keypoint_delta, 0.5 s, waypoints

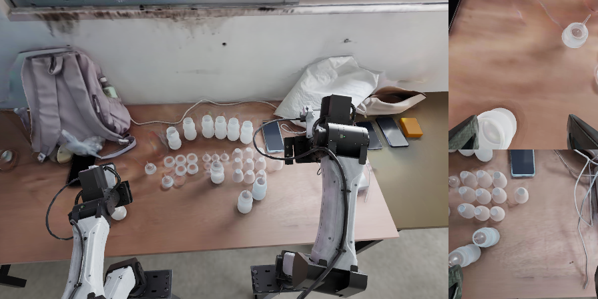R 216 608 393, 0 88 48, 100 -2 4, 98. L -356 789 359, -18 79 58, 96 1 28, 65. Camera 933, -1 83 55, 100 1 0

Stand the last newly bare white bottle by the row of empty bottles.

R500500500500499500500500500 L489483455475495512476494482
